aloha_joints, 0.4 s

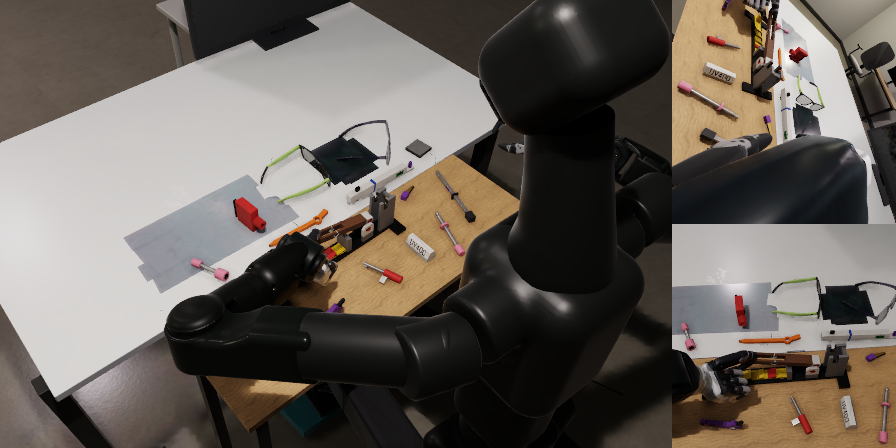R joints 9 -59 -8 -28 -3 3 3, 371 -316 200, 46 75 -47, 74 -3 68, 22, tips -31 86 169, -32 133 176, -33 99 117, -52 101 114, -69 103 109. L joints -63 50 -79 -24 -151 -13 56, 440 89 94, 58 -79 -19, 5 28 -96, 15, tips -7 92 172, -7 131 183, 6 98 122, 25 101 123, 44 103 122. Camera -267 552 1054, 55 -39 -74, -58 -81 0
[-1.108, 0.867, -1.373, -0.413, -2.637, -0.222, 0.985, 0.15, -0.007, 0.092, 0.172, -0.007, 0.131, 0.183, 0.006, 0.098, 0.122, 0.025, 0.101, 0.123, 0.044, 0.103, 0.122, 0.149, -1.033, -0.132, -0.493, -0.061, 0.055, 0.054, 0.22, -0.031, 0.086, 0.169, -0.032, 0.133, 0.176, -0.033, 0.099, 0.117, -0.052, 0.101, 0.114, -0.069, 0.103, 0.109]

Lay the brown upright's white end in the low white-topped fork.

[-1.131, 0.865, -1.361, -0.362, -2.747, -0.181, 1.015, 0.00, -0.007, 0.092, 0.172, -0.007, 0.131, 0.183, 0.006, 0.098, 0.122, 0.025, 0.101, 0.123, 0.044, 0.103, 0.122, 0.149, -1.033, -0.132, -0.493, -0.061, 0.055, 0.054, 0.27, -0.031, 0.087, 0.169, -0.032, 0.132, 0.176, -0.033, 0.099, 0.117, -0.052, 0.101, 0.114, -0.069, 0.103, 0.109]
